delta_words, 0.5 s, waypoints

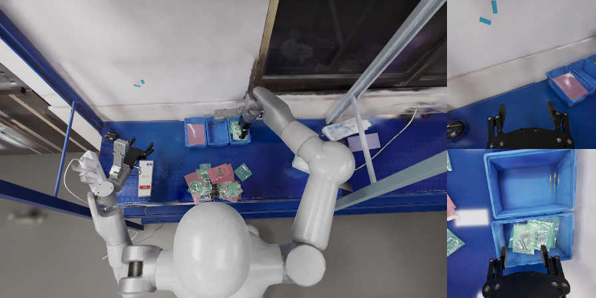R 78 1075 513, -19 98 4, -4 -5 100, 56. L -330 976 406, 26 36 90, 96 3 -29, 71. Camera 1163, 0 93 36, 100 0 0

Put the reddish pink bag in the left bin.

R right 49 up 18 near 33 ccw 3 tipleft 21 close 15 L right 95 down 34 near 28 tipnear 15 cw 15 tipleft 9
